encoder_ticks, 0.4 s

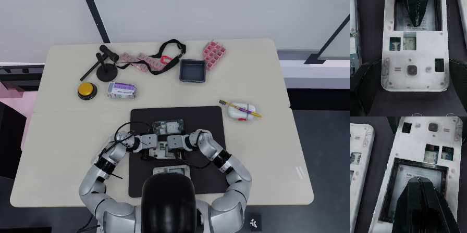R joints -43 -31 39 1 5 30 64, 257 6 18, -8 71 -70, 99 12 0, 0. L joints -40 47 -34 -2 -7 26 -71, 262 65 28, -5 -64 -77, -100 7 1, 70. Camera -1 -19 989, 38 0 -92, -5 -100 -2
1558,1696,2494,2063,2100,2393,2781,0,1590,2577,1658,2020,1969,2348,1241,70

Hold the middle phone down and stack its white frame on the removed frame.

1554,1689,2496,2039,2098,2426,2782,0,1586,2580,1661,2020,1964,2348,1239,52
